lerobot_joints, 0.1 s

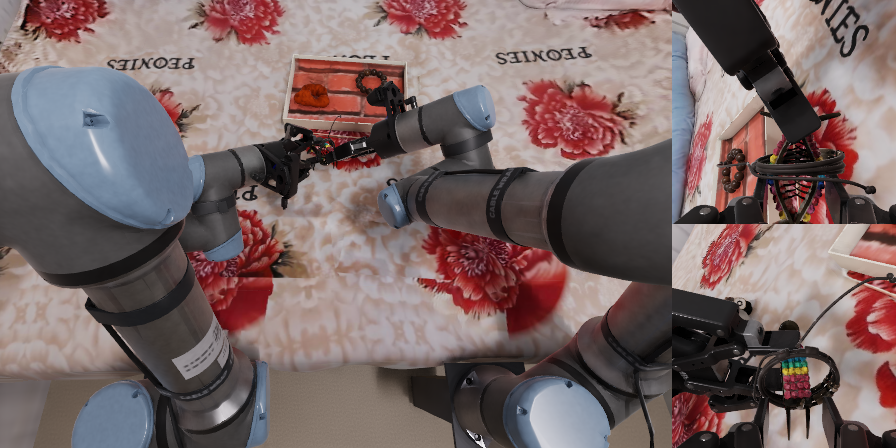R joints -63 -113 -123 3 129 11, 506 -4 105, 12 77 -63, 53 -59 -61, 40. L joints -82 -118 -137 27 39 108, 531 36 95, 53 -71 -46, -56 12 -82, 43. Camera 72 5 737, 39 -1 -92, -1 -100 1
{"right_j1.pos": -62.7, "right_j2.pos": -113.5, "right_j3.pos": -123.5, "right_j4.pos": 3.1, "right_j5.pos": 128.5, "right_j6.pos": 11.5, "right_grip.pos": 46, "left_j1.pos": -82.1, "left_j2.pos": -117.5, "left_j3.pos": -137.2, "left_j4.pos": 27.3, "left_j5.pos": 38.9, "left_j6.pos": 108.2, "left_grip.pos": 49}

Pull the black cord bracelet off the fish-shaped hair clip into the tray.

{"right_j1.pos": -62.8, "right_j2.pos": -113.0, "right_j3.pos": -122.9, "right_j4.pos": 2.2, "right_j5.pos": 128.5, "right_j6.pos": 8.2, "right_grip.pos": 0, "left_j1.pos": -82.6, "left_j2.pos": -119.5, "left_j3.pos": -138.1, "left_j4.pos": 35.8, "left_j5.pos": 40.1, "left_j6.pos": 104.1, "left_grip.pos": 4}
